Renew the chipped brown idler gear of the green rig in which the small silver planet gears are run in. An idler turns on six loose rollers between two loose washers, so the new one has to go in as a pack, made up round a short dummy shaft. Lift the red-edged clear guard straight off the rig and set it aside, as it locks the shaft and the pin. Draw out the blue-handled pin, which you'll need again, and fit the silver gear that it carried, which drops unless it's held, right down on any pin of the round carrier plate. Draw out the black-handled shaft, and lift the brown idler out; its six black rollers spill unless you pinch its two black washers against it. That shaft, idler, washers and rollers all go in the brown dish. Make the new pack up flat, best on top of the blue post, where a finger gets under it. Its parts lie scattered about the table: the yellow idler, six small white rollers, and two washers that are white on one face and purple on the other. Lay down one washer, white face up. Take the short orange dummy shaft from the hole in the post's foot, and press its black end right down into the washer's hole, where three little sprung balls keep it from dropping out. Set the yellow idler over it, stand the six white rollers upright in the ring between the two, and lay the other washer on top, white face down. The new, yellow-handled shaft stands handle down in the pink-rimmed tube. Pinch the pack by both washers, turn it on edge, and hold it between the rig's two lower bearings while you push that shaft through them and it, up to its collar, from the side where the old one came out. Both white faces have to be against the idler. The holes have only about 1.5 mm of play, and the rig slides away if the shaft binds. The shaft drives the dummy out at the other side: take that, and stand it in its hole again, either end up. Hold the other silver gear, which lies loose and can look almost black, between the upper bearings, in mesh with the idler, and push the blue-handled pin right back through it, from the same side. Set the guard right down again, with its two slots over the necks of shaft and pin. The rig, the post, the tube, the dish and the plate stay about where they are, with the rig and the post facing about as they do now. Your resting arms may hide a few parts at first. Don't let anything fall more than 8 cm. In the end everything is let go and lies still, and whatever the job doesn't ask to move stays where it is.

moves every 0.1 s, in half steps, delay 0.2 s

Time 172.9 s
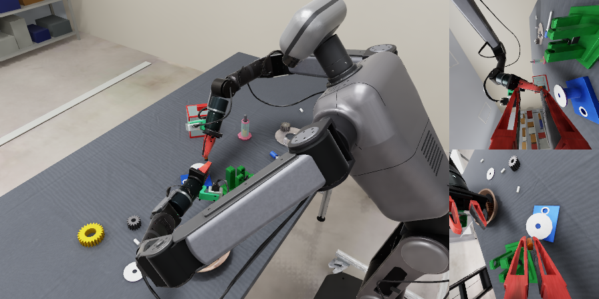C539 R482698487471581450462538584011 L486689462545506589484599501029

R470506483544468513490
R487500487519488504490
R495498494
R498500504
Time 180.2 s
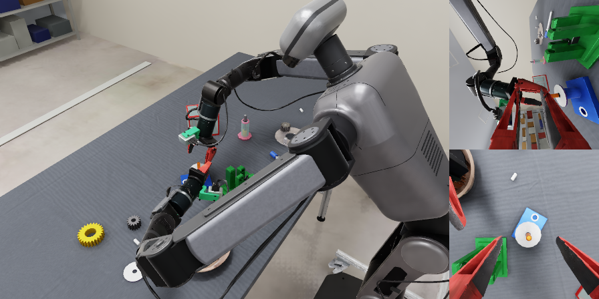C539 R476697484472593477436500576089 L486689462545506589484599501029

R503500506
R502500504
hold
hold
hold
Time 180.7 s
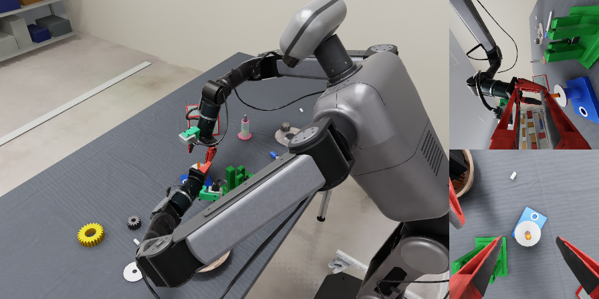C539 R477697484472593477436500577089 L486689462545506589484599501029

R509502513500502498500
R535512547501508490500
R570524593504516481500
R607536634507524475500
R643540656507530471500
R676540658509534467500
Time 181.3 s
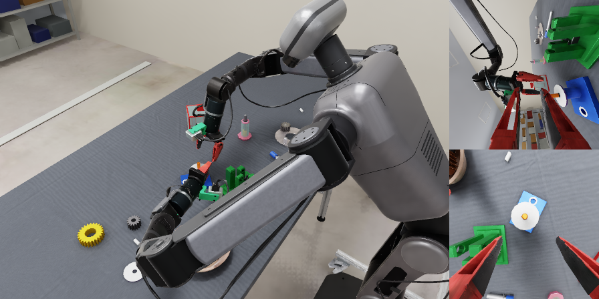C539 R486699495478596480441503581089 L486689462545506589484599501029

R695532654508536465500
R703522633508534465500
R699512612509532467500
R676504584507526471500
